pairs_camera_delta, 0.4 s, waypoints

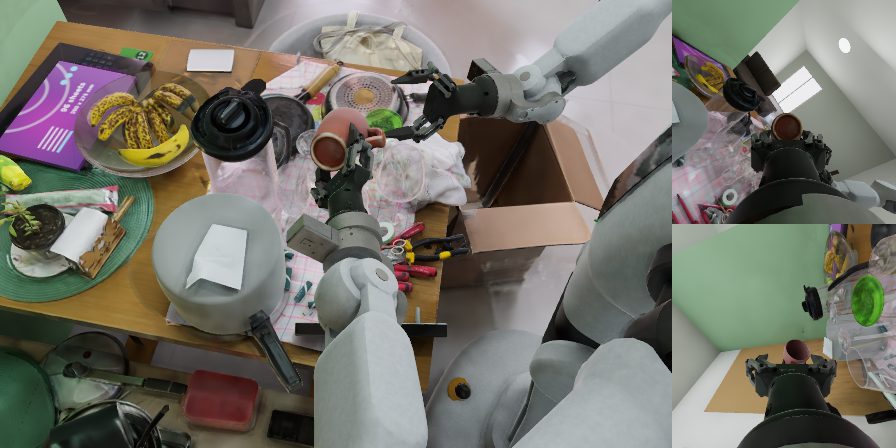R 80 -185 938, -93 18 -33, -11 70 71, 98. L 2 -125 893, -9 -73 67, 59 -58 -56, 73. Camera 1040, 0 -52 -85

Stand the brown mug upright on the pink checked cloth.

R: position x=+0 y=+0 z=+0 rotation rx=+0.0 ry=+0.0 rz=+0.0 grip=-1 | L: position x=-3 y=-26 z=-2 rotation rx=+11.5 ry=+3.7 rz=+0.7 grip=-33
